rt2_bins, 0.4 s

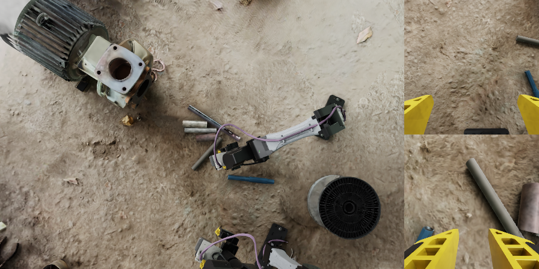R 351 61 89, 40 34 -85, 69 -72 3, 33. L 272 352 311, 47 0 -88, -2 -100 -1, 94. Camera 422 111 1404, 4 -8 -100, -90 -43 0

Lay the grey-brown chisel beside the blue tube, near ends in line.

0 177 124 122 114 141 191 168 128 128 128 128 128 128 0
